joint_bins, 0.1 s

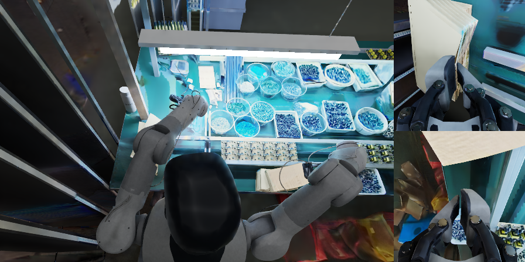R joints -119 63 46 -86 -61 -33 -43, 298 -596 129, 0 0 -100, 100 -3 0, 0. L joints -29 -107 71 -53 -62 37 -73, 532 152 173, 11 54 -83, 7 -84 -54, 0. Camera -88 0 1198, 50 1 -87, 4 -100 2

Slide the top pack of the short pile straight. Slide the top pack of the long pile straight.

128 128 128 128 128 128 128 0 129 128 128 128 128 128 128 0
